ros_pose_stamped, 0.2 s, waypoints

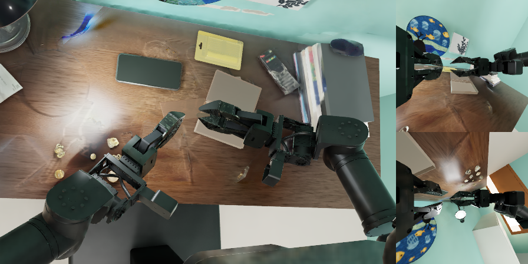R 274 -47 115, 33 92 -21, 42 6 91, 24. L 262 8 118, 67 -70 -26, -42 -6 -91, 2. Camera 147 194 856, 10 -29 -95, -3 -96 29
right_pose: {position: {x: 0.2742, y: -0.0467, z: 0.1149}, orientation: {x: -0.276, y: -0.727, z: -0.629, w: 0.012}}
right_gripper: {position: 0.0237}
left_pose: {position: {x: 0.2619, y: 0.0082, z: 0.1177}, orientation: {x: -0.419, y: 0.674, z: -0.596, w: 0.123}}
left_gripper: {position: 0.0023}

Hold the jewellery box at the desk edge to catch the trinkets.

right_pose: {position: {x: 0.2646, y: -0.0722, z: 0.1194}, orientation: {x: -0.287, y: -0.726, z: -0.625, w: 0.017}}
right_gripper: {position: 0.0245}
left_pose: {position: {x: 0.2638, y: 0.0160, z: 0.1176}, orientation: {x: -0.419, y: 0.674, z: -0.596, w: 0.122}}
left_gripper: {position: 0.0000}
